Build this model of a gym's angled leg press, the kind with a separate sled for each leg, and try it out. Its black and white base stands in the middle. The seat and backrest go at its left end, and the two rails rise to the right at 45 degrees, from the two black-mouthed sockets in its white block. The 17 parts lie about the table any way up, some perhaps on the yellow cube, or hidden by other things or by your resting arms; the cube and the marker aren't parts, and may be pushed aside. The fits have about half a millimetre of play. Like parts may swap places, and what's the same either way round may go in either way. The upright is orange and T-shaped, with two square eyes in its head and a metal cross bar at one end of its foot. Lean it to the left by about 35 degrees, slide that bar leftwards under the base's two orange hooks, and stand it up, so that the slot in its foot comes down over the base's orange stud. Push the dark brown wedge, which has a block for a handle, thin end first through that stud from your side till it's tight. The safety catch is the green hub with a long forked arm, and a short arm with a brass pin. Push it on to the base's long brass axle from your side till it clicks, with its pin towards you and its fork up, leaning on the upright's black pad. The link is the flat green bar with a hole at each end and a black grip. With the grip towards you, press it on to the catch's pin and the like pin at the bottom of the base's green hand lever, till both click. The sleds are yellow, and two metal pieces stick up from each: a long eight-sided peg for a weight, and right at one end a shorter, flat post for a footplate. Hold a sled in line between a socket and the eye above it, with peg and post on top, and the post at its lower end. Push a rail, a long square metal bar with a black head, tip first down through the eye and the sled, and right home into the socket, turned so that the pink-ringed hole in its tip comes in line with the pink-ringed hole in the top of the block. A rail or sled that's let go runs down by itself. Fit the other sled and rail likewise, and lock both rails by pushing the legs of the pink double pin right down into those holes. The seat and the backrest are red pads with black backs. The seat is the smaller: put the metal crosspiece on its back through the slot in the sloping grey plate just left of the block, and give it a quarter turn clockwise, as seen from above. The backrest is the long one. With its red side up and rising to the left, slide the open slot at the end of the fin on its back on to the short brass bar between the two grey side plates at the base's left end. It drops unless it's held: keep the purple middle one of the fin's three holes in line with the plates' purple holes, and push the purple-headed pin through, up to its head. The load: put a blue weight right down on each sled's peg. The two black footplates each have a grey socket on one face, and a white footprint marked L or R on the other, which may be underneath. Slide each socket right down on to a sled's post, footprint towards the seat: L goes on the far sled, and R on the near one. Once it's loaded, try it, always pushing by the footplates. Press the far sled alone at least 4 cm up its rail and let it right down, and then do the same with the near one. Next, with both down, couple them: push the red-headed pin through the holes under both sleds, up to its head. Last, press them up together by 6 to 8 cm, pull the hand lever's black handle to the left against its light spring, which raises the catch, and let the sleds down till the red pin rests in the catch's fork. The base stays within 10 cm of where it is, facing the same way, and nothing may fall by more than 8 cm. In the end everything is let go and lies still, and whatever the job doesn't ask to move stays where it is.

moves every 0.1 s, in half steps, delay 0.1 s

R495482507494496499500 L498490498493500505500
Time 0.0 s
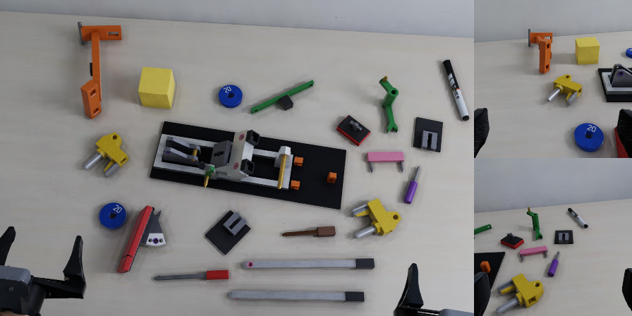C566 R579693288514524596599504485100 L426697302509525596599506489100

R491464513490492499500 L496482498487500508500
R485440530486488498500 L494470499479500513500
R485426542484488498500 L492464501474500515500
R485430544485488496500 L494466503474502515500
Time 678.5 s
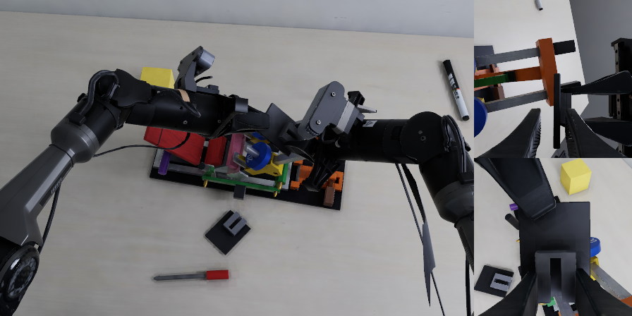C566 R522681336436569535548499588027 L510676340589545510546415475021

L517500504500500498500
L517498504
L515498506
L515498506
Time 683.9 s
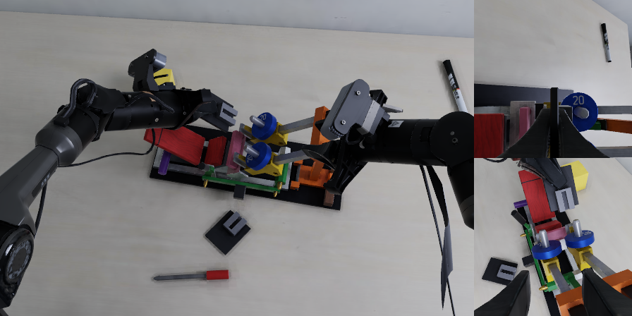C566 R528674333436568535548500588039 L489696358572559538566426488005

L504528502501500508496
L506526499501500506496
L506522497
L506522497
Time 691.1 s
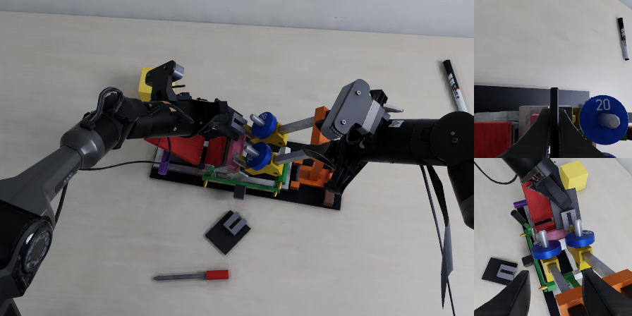C566 R528674333436568535548499588039 L494706359569562538570430487005

L509510495
L509512495
L511512495
L515516494
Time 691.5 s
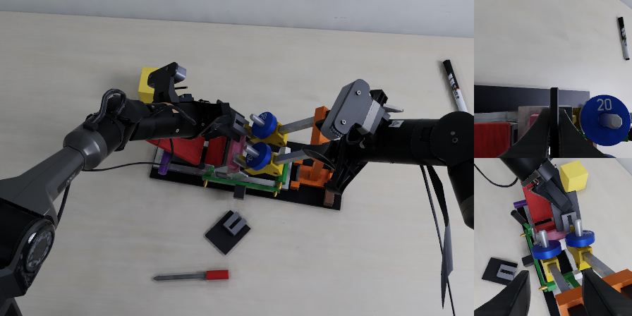C566 R528674333436568535548499588039 L495706359569562538570430487005

L500500500500500500496
hold
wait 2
L502494500
L500486500502500498496
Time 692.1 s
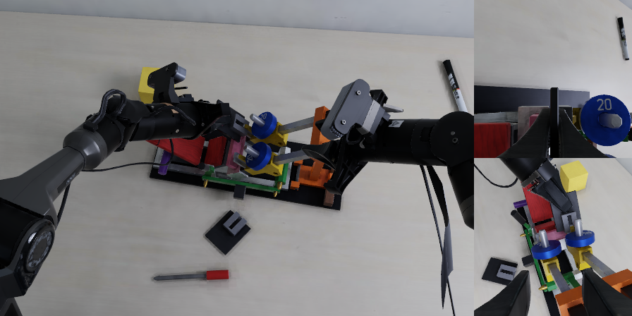C566 R528674333436568535548499588039 L495706359569562538570430487005

L500486500
L498486500
L498486502
L496486502
L498484502
L498486502
L498486500
L498484500
L498484500
L500486500
L500486500
L498486500
L498484502
L498484500
L500486500
L500486500
L498484500
L498486500
L498486500
L500484500
L500486500
L498486500
L498486500
L498486500
L500484500
L500486500
L498486500
L498484500
L498486500
L500490500
L500494498
L500498496
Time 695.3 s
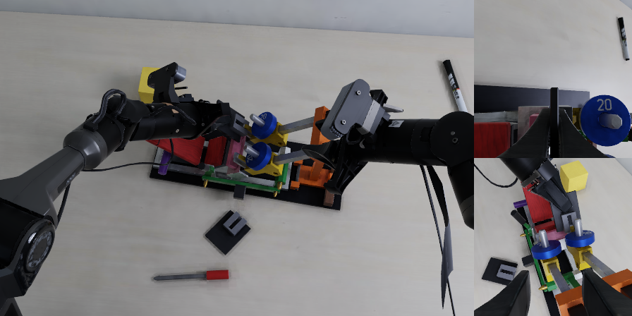C566 R528674333436568535548499588039 L495706359569562538570430487005

L500502496
L500502496
L504504496
L505506495
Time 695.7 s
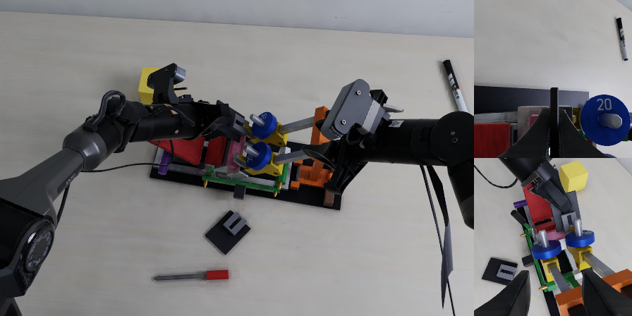C566 R528674333436568535548499588039 L495706359569561539570429487005

L507508495
L500500500
hold
hold
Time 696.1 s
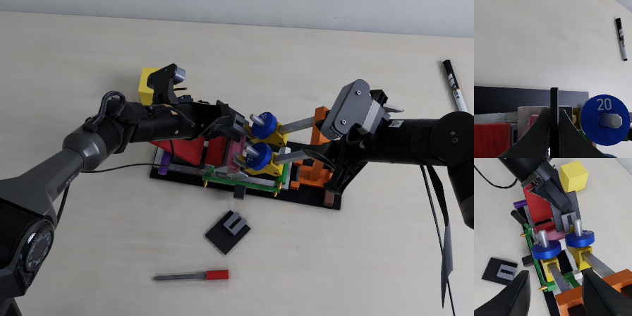C566 R528674333436568535548499588039 L495707358569561539569429486005

hold
L500492500
L500484500502500498496
L500484500
L498484500
L498482502
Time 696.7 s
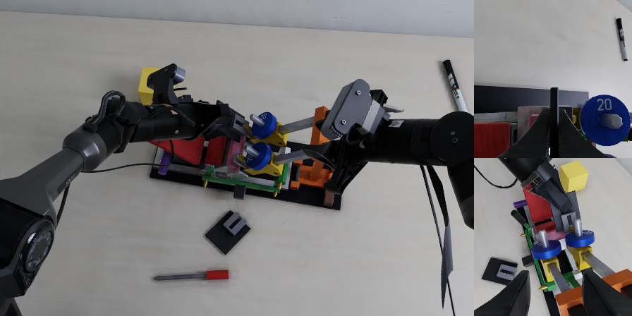C566 R528674333436568535548499588039 L495707358569561539569429487005

L496482502
L498482500
L498482500
L500482500
L500482500
L500482500
L500482500
L500482500
L500482500
L500482500
L500482500
L500482500
L500484500
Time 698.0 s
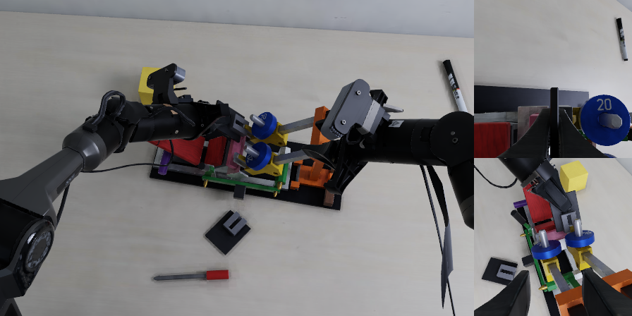C566 R528674333436568535548499588039 L495706358569561539570429487005

L500486500
L502488500
L502488500
L502488500
L502488500
L502488500
L502490500
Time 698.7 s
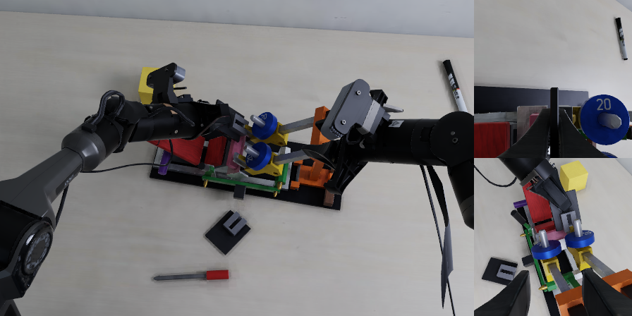C566 R528674333436568535548499588039 L495706358569561539570430486005

L502492500
L502494500
L502494500
L502494500
L502494500
L502494500
L500500500498500498496
L496504498496498500496
L500506498
L502508498
L504510500
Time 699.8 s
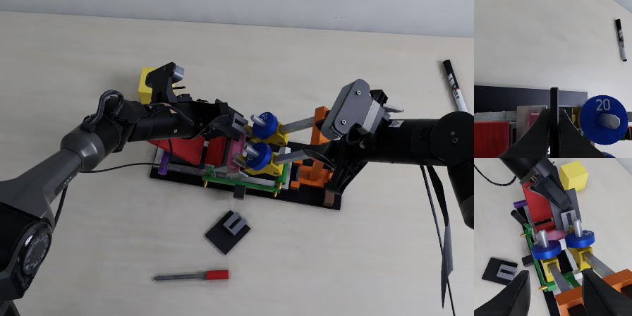C566 R528674333436568535548499588039 L494705358569561539570429487005

L504512500
L506514499
L508516499
L510520499
L514524496
L516528496
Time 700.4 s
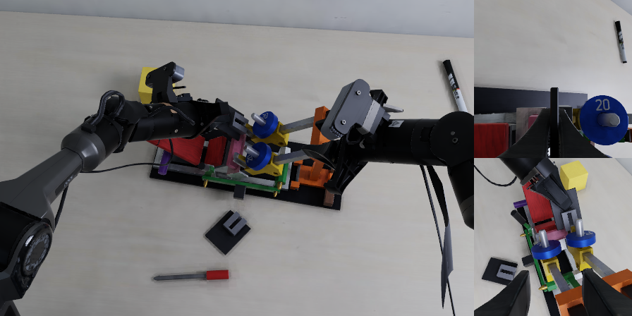C566 R528674333436568535548499588039 L495705359569561540570429487005

L520530496
L500500500500500500496
hold
hold
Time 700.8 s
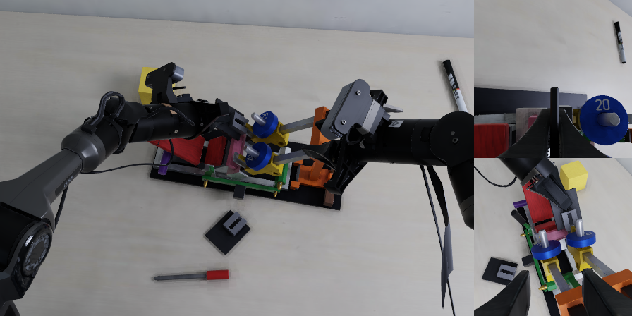C566 R528674333436568535548499588039 L495705359569560540569429487005

L502504500
hold
L500502500
hold
L500500500
L500502500
L500502502
L500502502
hold
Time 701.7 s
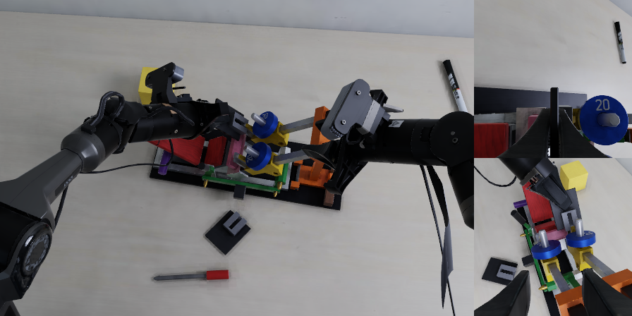C566 R528674333436568535548499588039 L495705359569560540569429487005

L498504500498502500496
L498508498496502500496
L502510496
L505512495
L507514495
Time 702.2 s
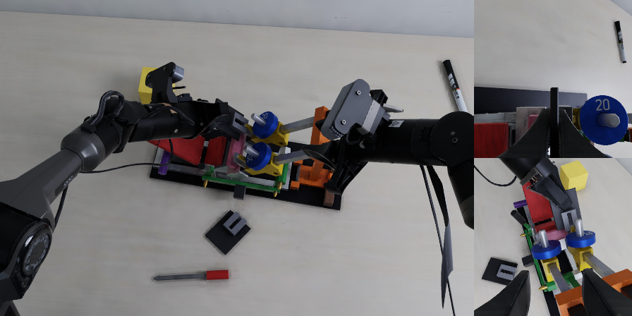C566 R528674333436568535548499588039 L495705359569561540570429487005

L507516495
L508518497
L510520497
L513524494
L515526494
L519530494
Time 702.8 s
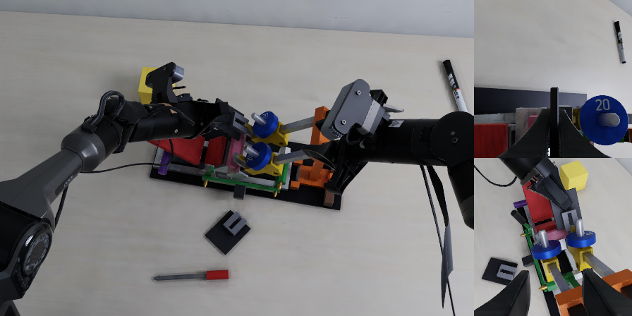C566 R528674333436568535548499588039 L495705359569560540569429487005

L500500500500500500496
hold
L502504500
L502504500
L502504498
L500506498
L498506496498502500496
L498508496
L495508495494502501496
L497508492494502501496
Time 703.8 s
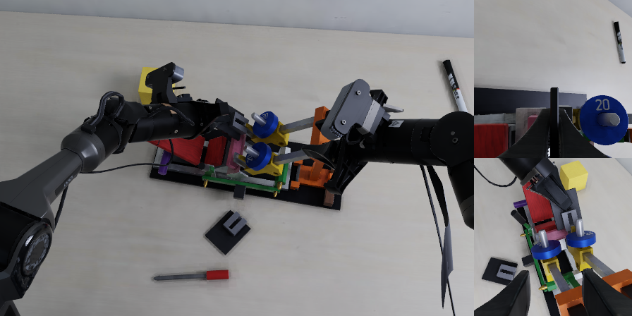C566 R528674333436568535548499588039 L495705359569560540569429487005

L499508492
L499508494
L499508494
L499508494
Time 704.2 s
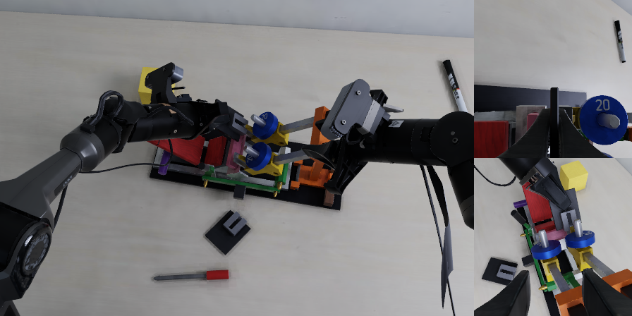C566 R528674333436568535548499588039 L494705358569561539569429488005

L499508494
L499508494
L499508494
L500508496
L500508496
L500508496
L500508496
L500508496
L500508496
L500508496
L500508496
L500506498
L500506498
L500506498
L500506498
L500506498
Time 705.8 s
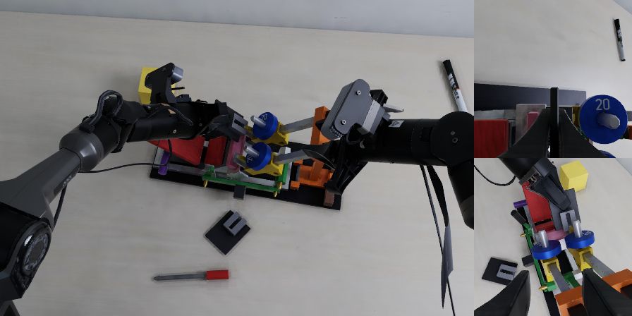C566 R528674333436568535548499588039 L494705358570561538569429488005

L500506498
L500506498
L500506498
L500506498
L500506498
L500508498500500502508
L500508498
L498510498
L496510500498500502500
L498512502
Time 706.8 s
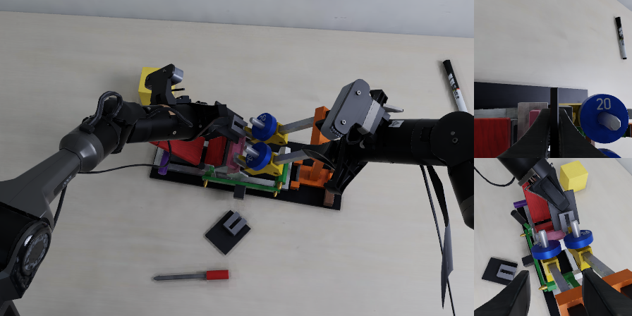C566 R528674333436568535548499588039 L494706358570561538569429487005

L502514500
L506516499
L506518499
L510522499
L514526498
L516526496
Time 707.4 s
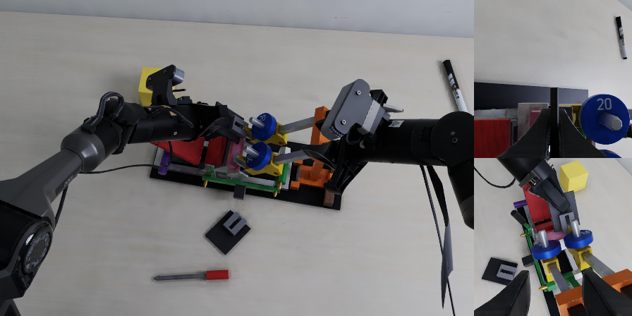C566 R528674333436568535548499588039 L495707358570561538569429487005

L516528496
L513526494
L511526493
L511526491
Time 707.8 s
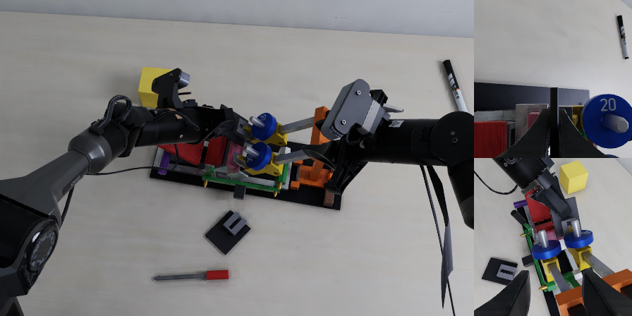C566 R528674333436568535548499588039 L497709357570561538569429487005

L511528491
L509524491
L505522491
L505520491
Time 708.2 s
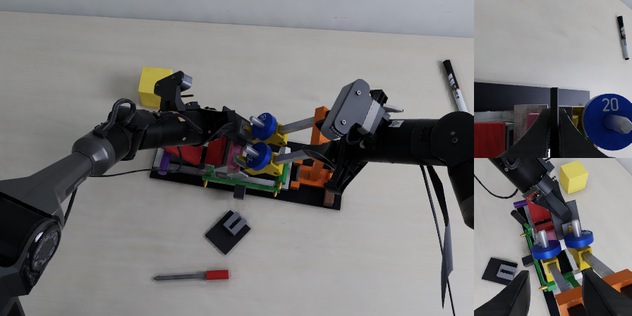C566 R528674333436568535548499588039 L498710357570560539569429487005

L505520491
L500500500500500500500
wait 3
R498502496494504499500 L500502500500500500514
R493504493488508499500 L500502500500500500509
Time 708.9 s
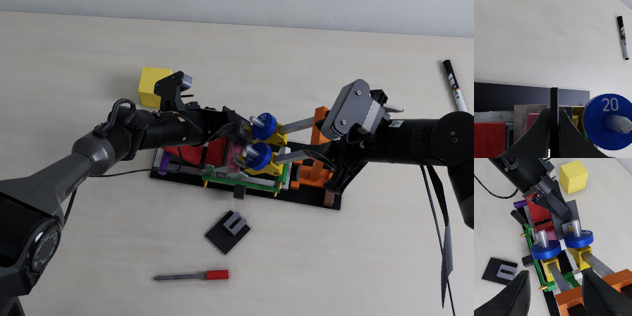C566 R528674333436569535548500588039 L498710357570560539569429487007

R488506487478516499500 L487492493
R482508484473522497500 L472482487
R480508480470528498500 L464472482
R482508480470532498500 L458468485
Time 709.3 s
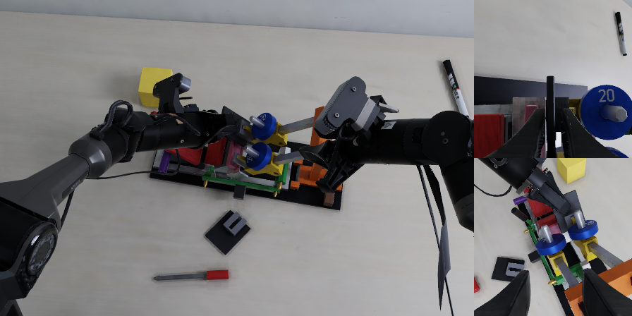C566 R527675331441573533557509582039 L497708355570560538568428486014

R484506482470536498500 L461472491
R484506484471538497500 L467476496502496502500
R482506486473538497508 L472476501504496502500
R482506488475540497508 L472476503506496501500
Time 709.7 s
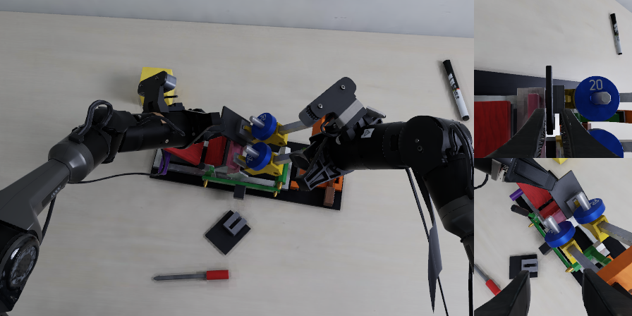C566 R525676329449580531572520566041 L492703353571559539568428486014

R482506488477540497500 L468472506506496501500
R483508490478542499500 L464468506508496501500
R481512492478542499500 L461468509510496503500
R479514494480544498500 L459468511511496505500
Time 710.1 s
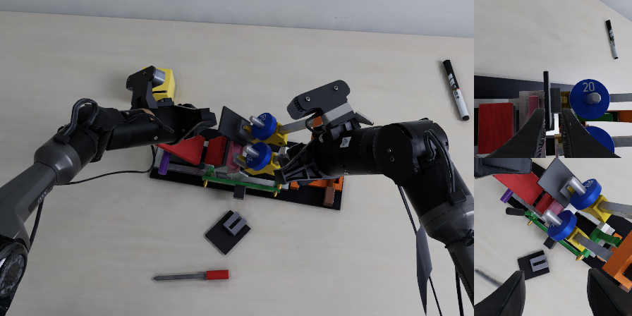C566 R522677327457585532585526545047 L488698354570558542568429483014

R475522495480544498500 L463478514511496505500
R473528497480544498500 L470486516509498505500
R471536497479544496500 L481492512507498505500
R470538500479544496500 L489494507
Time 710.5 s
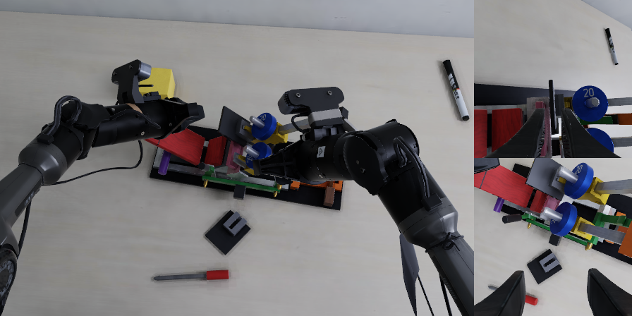C566 R518678325466588532594529520047 L483695355569557545570431481014

R464544498481544496500 L493492507
R462550499481544494500 L493492509
R457560497481544492500 L493492509
R455566495483544492500 L495492509
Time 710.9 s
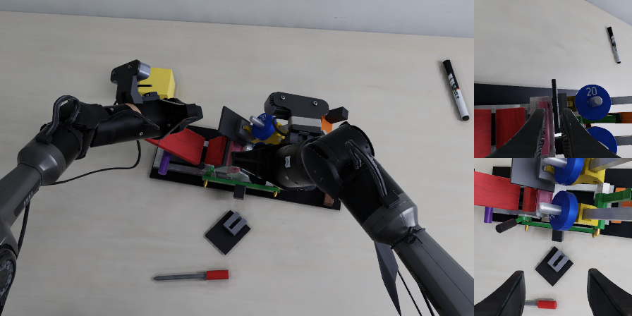C566 R512684324475592530596528493047 L482696355569558544570432481014

R455576491483544490500 L493492509
R454582489484544488500 L493492509
R471560493489530489500 L495492509
R475562491491528489500 L495492509
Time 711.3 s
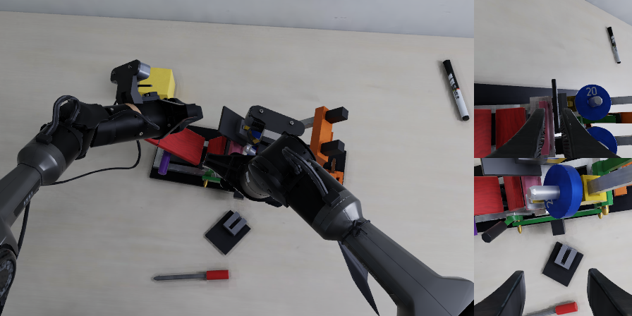C566 R505695322487596526592522468047 L482696355569558544570432481014

R475568489490528487500 L493492509
R479562490492526487500 L493492509
R480572484492526485500 L493492509
R482576482492528485500 L495492509
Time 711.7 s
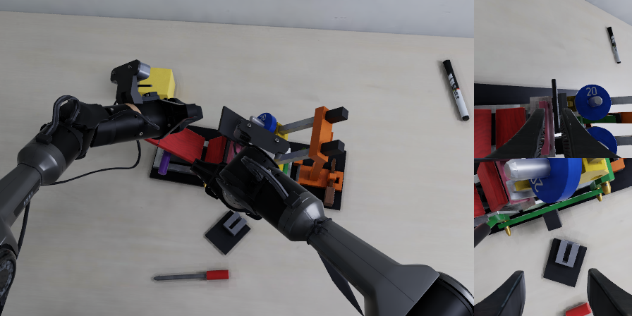C566 R501704321496597523587515453047 L482696355569558544570432481014

R486568486494524485500 L495492509
R488564485496522484500 L495492509
R492556487498518486500 L495494507
R494552487498516486500 L495494507
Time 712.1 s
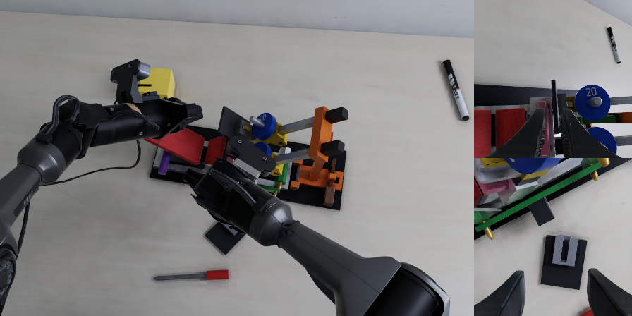C566 R499714318505598521581508441047 L482695355569558544570432480014

R497540490499512490500 L495494507
R497534490499510490500 L495494507
R499530492499508490500 L495494507
R499530492499508490500 L495494507
